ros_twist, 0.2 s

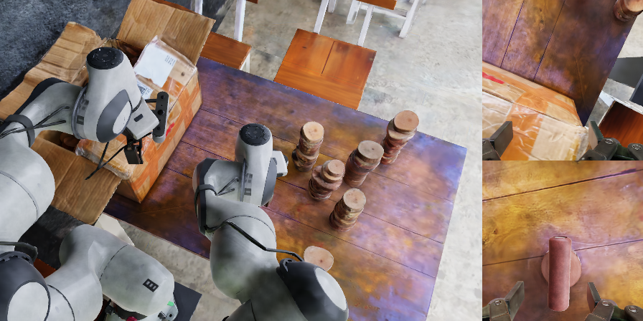R 364 152 83, -2 1 -100, -16 -99 -1, 74. L 307 431 264, -1 0 -100, -92 -40 1, 88. Camera -108 -40 1269, 43 19 -88, 41 -91 0

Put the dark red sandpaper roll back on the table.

right_twist: {linear: {x: -0.003, y: 0.000, z: -0.002}, angular: {x: 0.00, y: 0.00, z: 0.00}}
right_gripper: {position: 0.074}
left_twist: {linear: {x: 0.000, y: 0.000, z: 0.000}, angular: {x: 0.00, y: 0.00, z: 0.00}}
left_gripper: {position: 0.087}
